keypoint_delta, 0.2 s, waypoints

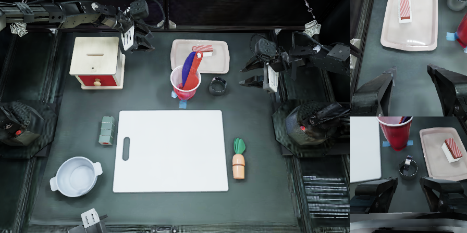R 228 658 391, -70 70 12, 15 -2 99, 38. L -77 668 534, 73 68 8, 12 -1 -99, 45. Camera 766, 1 93 36, 100 -1 0

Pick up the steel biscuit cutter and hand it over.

R500507499500500494502503502 L500500500501500495500500504
